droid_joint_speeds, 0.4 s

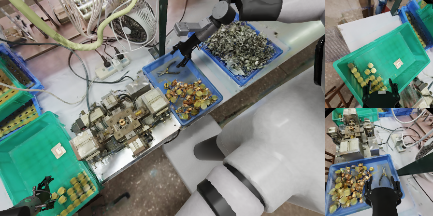R joints 67 46 -86 -93 50 31 32, 447 -23 96, 15 64 -76, 97 -23 -1, 70. L joints 37 61 -47 -77 -136 54 63, 246 684 77, 24 11 -96, 89 -41 18, 70. Camera 110 279 736, 26 -17 -95, -55 -83 0

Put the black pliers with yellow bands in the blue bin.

done
